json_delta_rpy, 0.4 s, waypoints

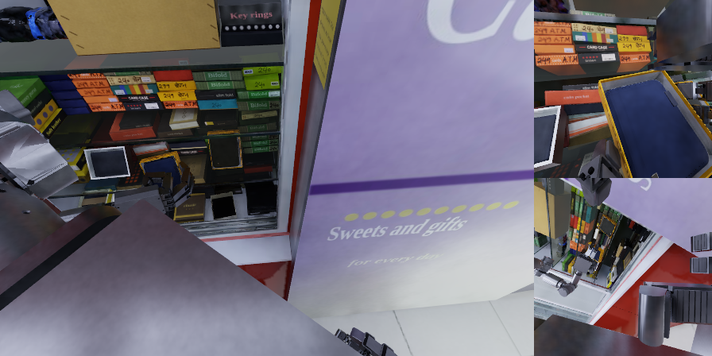R 231 -60 181, 25 96 14, 13 -18 98, 122, tips -60 -29 152, -102 -168 146, -77 -187 143, -6 -90 63. L 282 583 303, 63 76 -17, 76 -56 34, 93, tips -58 64 140, -88 181 129, -53 184 130, -11 105 33. Base. Head 34 49. Camera 49 36 879, 54 37 -75, 57 -82 0

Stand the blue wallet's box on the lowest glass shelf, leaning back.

{"right": {"position": {"x": -0.1, "y": -0.2, "z": -0.1}, "rotation": {"roll": -0.1, "pitch": -0.2, "yaw": 0.3}, "grip": 1.00, "thumb": {"thumb_x": 0.4, "thumb_y": -0.7, "thumb_z": -0.2}, "index": {"index_x": 1.0, "index_y": 1.4, "index_z": 0.2}, "middle": {"middle_x": 0.5, "middle_y": 0.8, "middle_z": 0.1}, "ring": {"ring_x": 0.1, "ring_y": -0.3, "ring_z": 0.9}}, "left": {"position": {"x": -4.1, "y": 16.6, "z": 8.0}, "rotation": {"roll": 7.6, "pitch": 2.3, "yaw": -4.4}, "grip": 0.66, "thumb": {"thumb_x": -0.1, "thumb_y": -0.1, "thumb_z": 0.1}, "index": {"index_x": 0.5, "index_y": -0.8, "index_z": 0.1}, "middle": {"middle_x": 0.5, "middle_y": -0.9, "middle_z": 0.1}, "ring": {"ring_x": -0.1, "ring_y": 0.0, "ring_z": -0.3}}, "head": {"pan": -0.2, "tilt": -0.1}}
